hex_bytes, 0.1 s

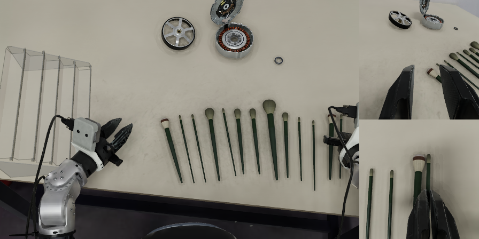R 337 815 357, 8 67 74, 99 6 -16, 4. L -132 748 356, 57 21 79, 82 -20 -53, 27. Camera 849, -2 90 44, 100 2 0

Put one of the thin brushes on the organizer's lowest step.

8207927EC86682782CFFF81E81A8097D58127CCAFC
